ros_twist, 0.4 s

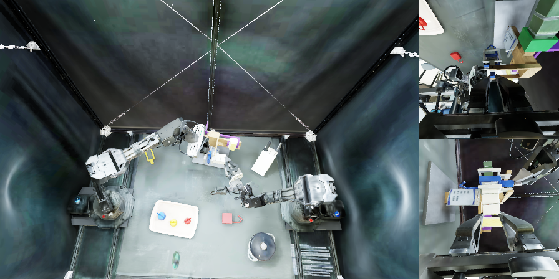R 194 -80 185, 87 49 -1, 2 -1 100, 35. L 211 3 250, -8 -45 -89, 98 -19 0, 12. Camera -205 21 1227, 44 -2 -90, 1 -100 3

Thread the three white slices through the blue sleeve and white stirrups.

right_twist: {linear: {x: 0.003, y: 0.014, z: 0.002}, angular: {x: 0.00, y: 0.00, z: 0.00}}
right_gripper: {position: 0.028}
left_twist: {linear: {x: 0.000, y: 0.000, z: -0.002}, angular: {x: 0.00, y: 0.00, z: 0.00}}
left_gripper: {position: 0.005}
